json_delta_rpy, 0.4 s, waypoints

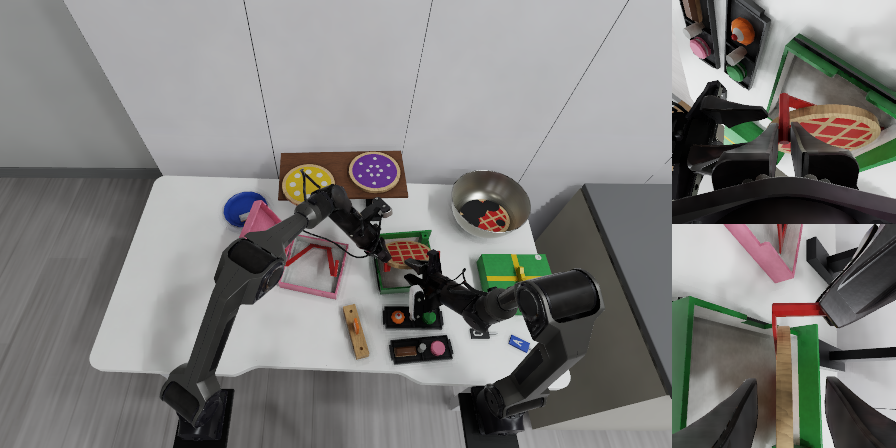R 306 -153 97, 69 56 -45, 53 3 85, 37. L 336 -93 115, -25 -62 -75, 80 30 -52, 9. Camera -131 37 982, 54 -1 -84, -1 -100 0

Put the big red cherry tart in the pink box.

{"right": {"position": {"x": 18.3, "y": -0.2, "z": -10.2}, "rotation": {"roll": -0.1, "pitch": -0.6, "yaw": 0.1}}, "left": {"position": {"x": -0.6, "y": 1.0, "z": 1.9}, "rotation": {"roll": 0.0, "pitch": 0.9, "yaw": -0.2}, "grip": 0.03}}
